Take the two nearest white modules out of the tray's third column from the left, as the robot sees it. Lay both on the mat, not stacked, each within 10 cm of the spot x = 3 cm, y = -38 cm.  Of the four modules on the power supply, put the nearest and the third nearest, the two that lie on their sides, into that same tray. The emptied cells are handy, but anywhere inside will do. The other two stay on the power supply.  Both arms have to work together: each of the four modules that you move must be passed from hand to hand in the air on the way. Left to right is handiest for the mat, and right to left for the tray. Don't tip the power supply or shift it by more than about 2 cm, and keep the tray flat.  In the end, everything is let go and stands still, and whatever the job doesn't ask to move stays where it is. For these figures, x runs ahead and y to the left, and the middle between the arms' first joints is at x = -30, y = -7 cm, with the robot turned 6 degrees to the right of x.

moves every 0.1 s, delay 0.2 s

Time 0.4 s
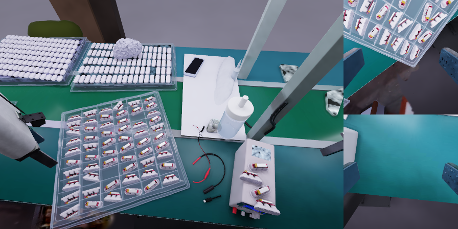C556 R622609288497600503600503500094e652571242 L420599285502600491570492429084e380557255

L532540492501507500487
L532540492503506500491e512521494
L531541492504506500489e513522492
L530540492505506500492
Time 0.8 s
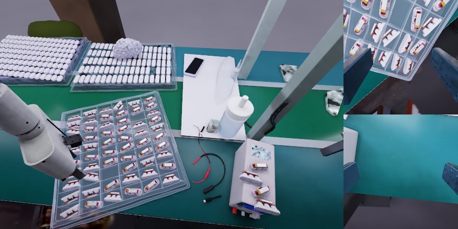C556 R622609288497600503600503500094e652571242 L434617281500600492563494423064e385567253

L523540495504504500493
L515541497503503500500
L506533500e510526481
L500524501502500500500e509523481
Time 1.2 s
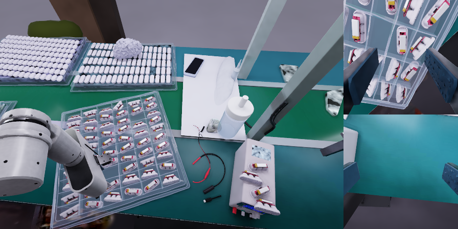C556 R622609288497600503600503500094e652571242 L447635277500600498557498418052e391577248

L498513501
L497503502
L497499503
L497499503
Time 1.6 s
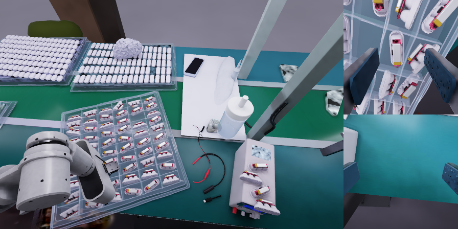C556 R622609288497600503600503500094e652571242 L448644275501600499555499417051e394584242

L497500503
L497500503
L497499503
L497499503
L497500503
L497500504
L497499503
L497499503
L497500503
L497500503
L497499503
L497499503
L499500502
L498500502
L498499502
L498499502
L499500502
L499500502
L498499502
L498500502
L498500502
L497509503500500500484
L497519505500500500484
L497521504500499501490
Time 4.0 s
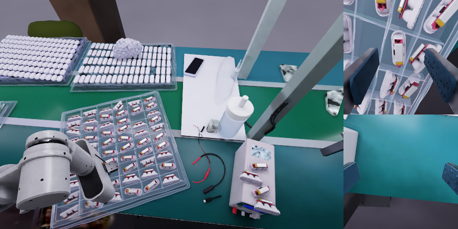C556 R622609288497600503600503500094e652571242 L448644276501600500555499417046e394585242

L497519503e508513488
L498517502e509514487
L499516501
L499509501500500500476
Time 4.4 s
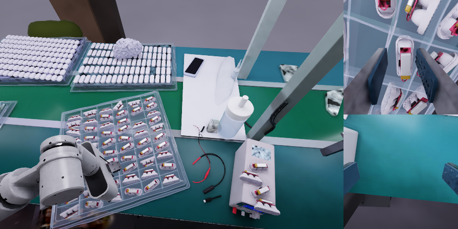C556 R622609288497600503600503500094e652571242 L447652278500600500556500417032e395588238

L499502502500500500476
L498500502500500500486e504504496
L498500502500500500486e504504496
L499500501500500500486
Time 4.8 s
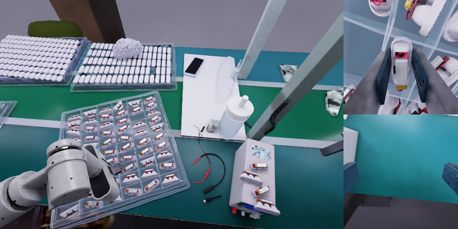C556 R622609288497600503600503500094e652571242 L447656278500600500556499417022e396590236

L498500502
L498499502
L498499502
L498500501
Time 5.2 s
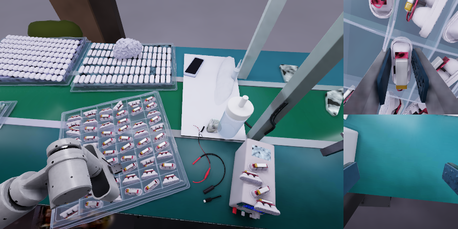C556 R622609288497600503600503500094e652571243 L447656278501600499555499417022e397590236

L498500501
L498500502
L499500502
L499500502
L498499502
L498499502
L498500502
L498500502
L498500502
L498500501
hold
R490498499501496502500 L499493501
R479496498502492505500 L499486501
R466494497503486508500 L500477501
R455492496504482511500e503495501 L501469502500498500490
R448491495506480513500e506495500 L513468504500494495490
R446491494508477513500 L524468505499490492490e518499507
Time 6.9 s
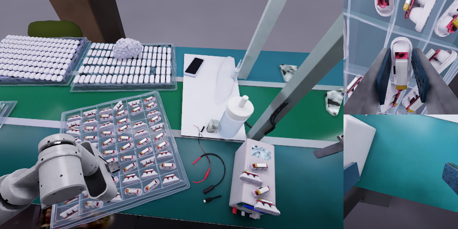C556 R610607287487599505598512517094e650572243 L447649277500600499556499417022e398589238

R444494494509477514500 L533475505497487489490e524502505
R443496494510477515500 L540482506496485487490
R443498494512476516494 L541484507495485487490
R443499494513476517494e495517486 L542484507495485487490
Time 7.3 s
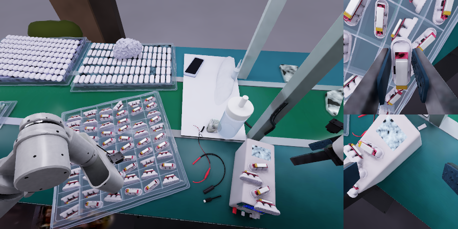C556 R587603285465593510582526551094e649574241 L459637279514599497568488428022e405589240

R444500493514478517494e495519483 L541484506494484487490
R445501493516479517500 L541484506493485487490
R444501493518479517495 L541484506492486488490
R443501493519480517500 L541484506492486488490
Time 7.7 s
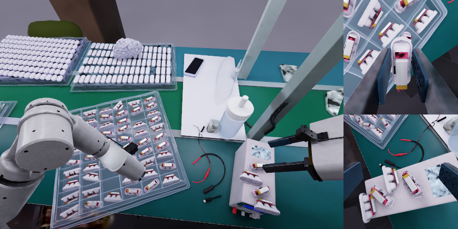C556 R562603284439578512550527582086e645582235 L477630281534594494579468448022e416590240

R444504494518484516500 L541484506491486487490
R444507496516487515500 L541484506490486487490e512497503
R449512498511492510500 L536485506491488489490e505495505
R453516500507496506500 L530487506492491491490
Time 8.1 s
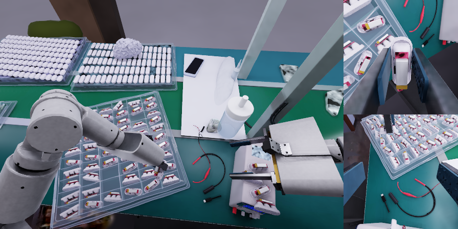C556 R537604282419558511519507598082e636592227 L495623283553584491580447472022e425590240

R465514501503498503500 L523490504493493493490
R476511501e485501501 L517493503495495495490
R488506500e495499502 L508497502498498498490e493497504
R498501500 Le490498505
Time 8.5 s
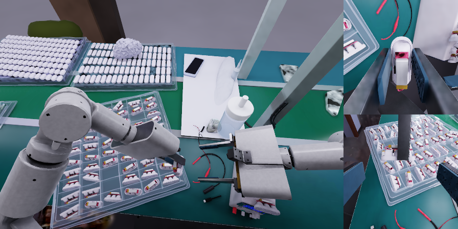C556 R519610282414550511512500599082e625597223 L507618285564576489575435490022e428589241

L498500501
hold
hold
hold
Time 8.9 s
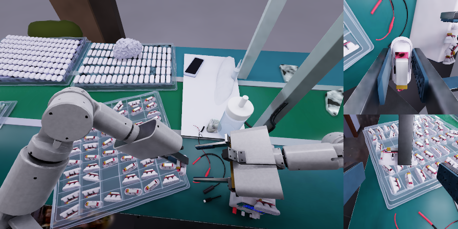C556 R518611282414550511513500599082e624597223 L509617285565575489574434491022e427588242

hold
R492506499501500500500
R485511499502500499500
R483511499
R482511500
R483510500
R485508501
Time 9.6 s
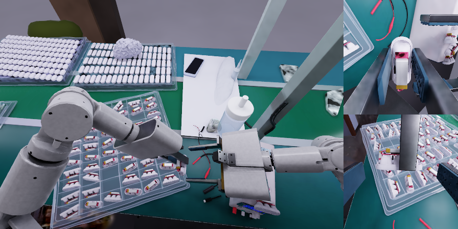C556 R512615282414550512513498599082e620598222 L509617285565575489574434491022e427588242

R492504501500499500463
R497500500500499500463
R499500500500500500475
R500500500500500500485
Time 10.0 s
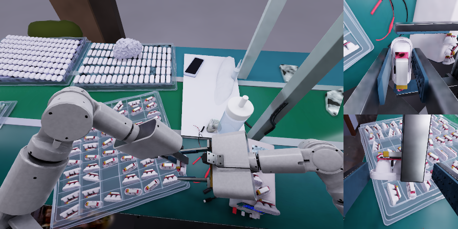C556 R507618283414550511512498599066e616598222 L509617285565575489575434491022e427588242

R500500500500500500485
R500500500500500500485
L500500500500500500521
L500500501500500500521
L500500501500500500515
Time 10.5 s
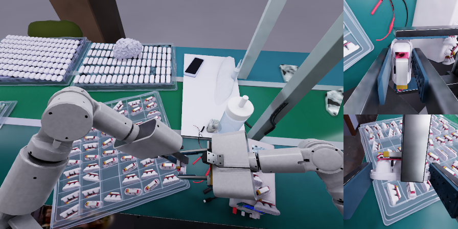C556 R507618283414550511512498599061e616598222 L509617285565575489575434491025e427588242

Le493499502
L493493501e486496506
L486485502
R509495499 L474486499504505503500
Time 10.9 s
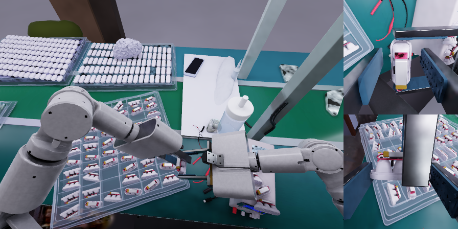C556 R507618283414550511512498599061e616598222 L509617285565575489574434491042e425587243

R519489498 L464489496509511505500
R532483497 L460503491513519509500
R541478496 L460516487516525512500
R548478496497502497490 L460519486515527512500
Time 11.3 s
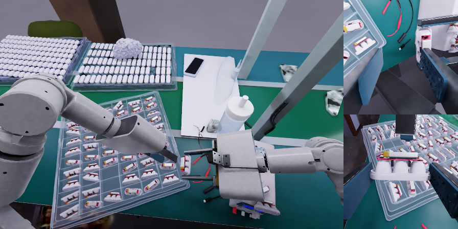C556 R512614281414550511511498599061e620597223 L496612284559580489576440475042e417585246

R553480497495503495490 L459520485514527512500
R556486500492505489490 L459520485512528512500
R558492501488508485490 L459520485510529513500
R558496503486511481490 L459520485509529512500
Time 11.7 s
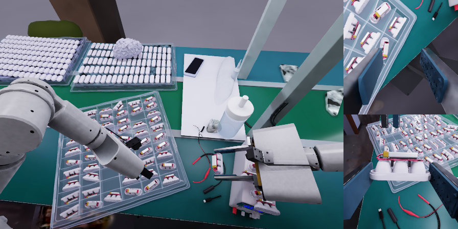C556 R533605279418556510515504599061e635593225 L479620278539591487564463433042e407582248

R559500503484514478490 L459520485507530512500e477491501
R559501505486515478490 L459520485505530512500e481492501
R559501505487516478490e515465526 L459519486504530512500
R559500504488518477490e513466523 L466527488503525510500
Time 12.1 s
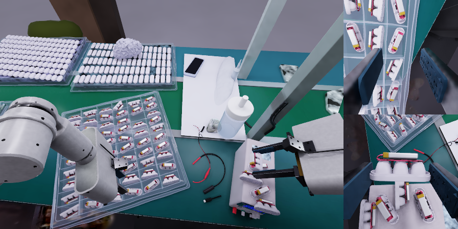C556 R558604279439579508537520591061e645581236 L461629271516598487530483406042e398579248

R559500504490519476490 L473533490503520507500
R558507504492518477490 L485530494504511504500e499522478
R556514504493518478490 L496525498503503501500e506526475
R546529503496516482490 L500513498
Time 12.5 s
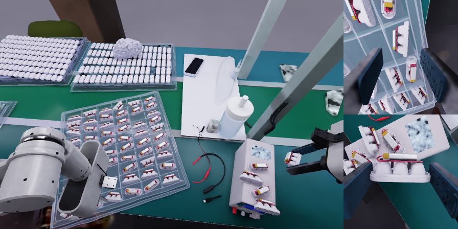C556 R584605281472596504567517572061e650569245 L447641267498600491497491400042e392580246

R536541502498512486490e510503492 L500503499
R521551501498507491490e508510487 Le507509492
R509555501499503496490 Le510512490
R504557499
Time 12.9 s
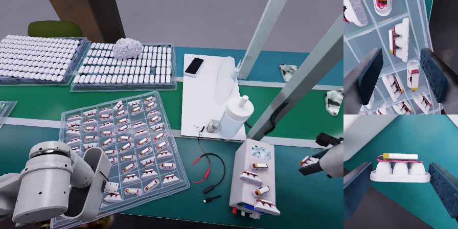C556 R602619282497600501583502555061e652568244 L447646267498600492496492400042e393586240

R501557499
R500549498
R500541498 Le506507494
R500529499 Le508508493
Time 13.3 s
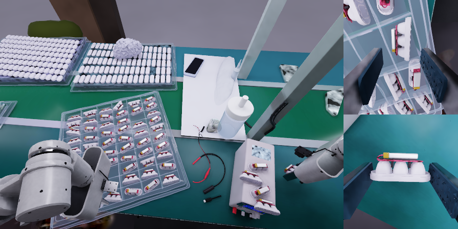C556 R605643282500600500585500553061e653575237 L447646267498600493496492400042e396589238

R500519499
R500509500500500500518
R500502500500500500518
R500500500500500500512
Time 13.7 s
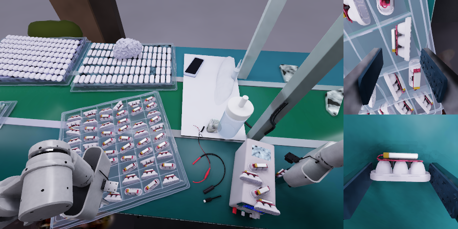C556 R605654282500600500585500553063e652579233 L447646267498600493496492400042e398590236

Le503504496
Le503504496
hold
hold
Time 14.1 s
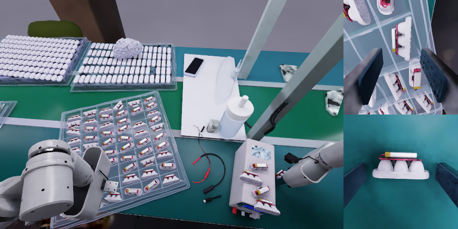C556 R605655282500600500585500553078e652580233 L447646267498600493496493400042e398591236

hold
R500489500 L501508500503500499494
R500479500 L501516499505500498494
R500465500 L500517498504500499500
R500454500 L500515499
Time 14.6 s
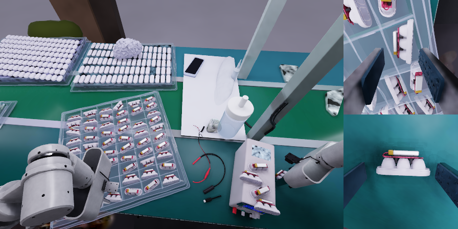C556 R604652281500600500584500554078e652579234 L447648267499600496496496400038e398592234

R501448501 L500514499502500499500e503509486
R500445501 L500514500e503510484
R500447501 L500508500501500500471
R500450501 L500502499500500500471
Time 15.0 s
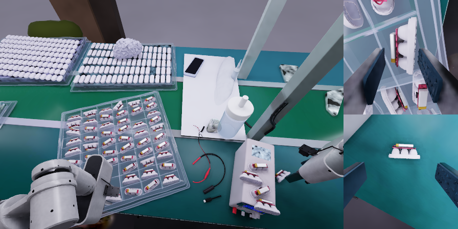C556 R604632281499600500584501554078e653572240 L447655266500600499495499400037e396595228

R500462501 L500501500500500500481
R500473501 L500500500500500500481
R500486500e504487505 L500500500500500500481e505504495
R500496500e505492502 Le505504495
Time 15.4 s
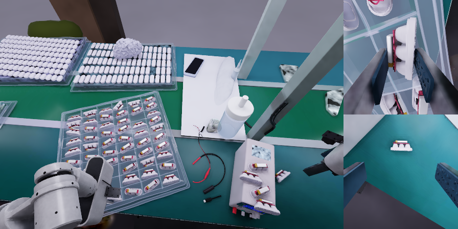C556 R605613281500600500585500553078e653564246 L447656266501600500496500400028e397597226

hold
hold
hold
R490497500501497503500 L500489500498500501490
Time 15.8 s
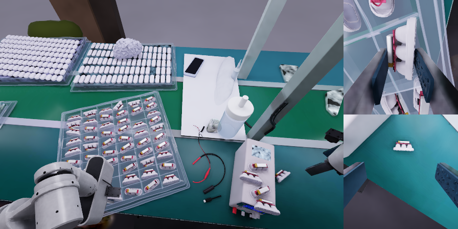C556 R604611281499600500584501554078e653561248 L447656267501600500495500400028e398597226

R481495499501495506500 L500478499496500501490
R469491499502491511500 L508465502494505498490
R458488499504487515500e499501500 L515455505493511496490
R451489498505485517500e500504498 L530464510497521490490
R448490498506484518500 L542477514501529483490
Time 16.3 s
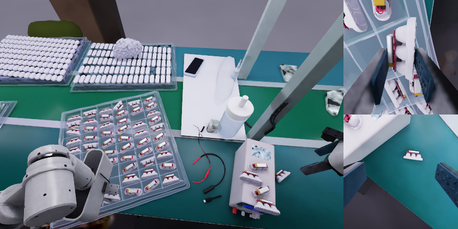C556 R594608281487599503578509562078e653562247 L449645266501600492490493401028e402594232

R446492498508483520500 L543482513504529482490
R446495498510483521500 L542483513505528482490
R446498497511484521500 L543483513507529481490
R446500497512484522500 L543483513509528481490
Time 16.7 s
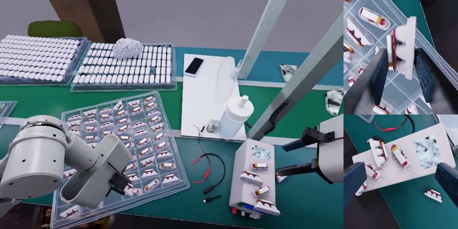C556 R571604281458591507555519582078e652567244 L466634271521597490448502415028e404588241

R446501497513485522500 L543483513511527482490
R446501497514486522500 L543483513513527482490e500491509
R446505498514489520500 L543483513514526482490e500493507
R447508499512492517500 L543483513515524481490
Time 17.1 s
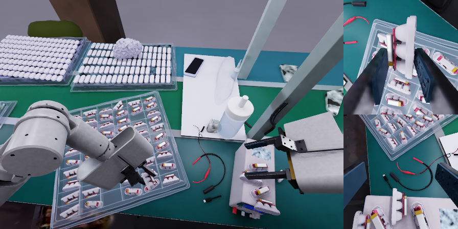C556 R547603281429570510526512596078e648580235 L486627276544589489421532448028e405585245

R451513500508495511500e473519487 L541484512517522482490
R456516501504497507500 L538485512517520484490
R468514501502498503500 L530488509513515488490
R478511501 L521491506509510491490
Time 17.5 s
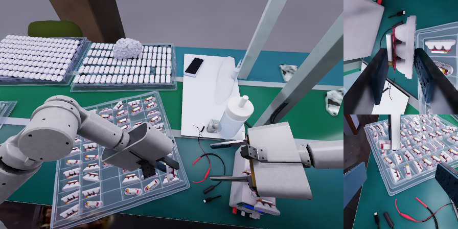C556 R525607282415551511513500599078e638591228 L504620281563577490422562491028e407583247

R488505500 L510496503505505495490
R497501500 L502499501
hold
hold
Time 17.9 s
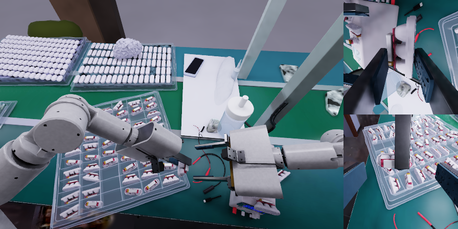C556 R517611282414550511512499599078e631593227 L511617284570571489430571508028e409583247

hold
R493503498500501500500
R487506496500502500500
R485507497
R485508500499501500500
R486508501
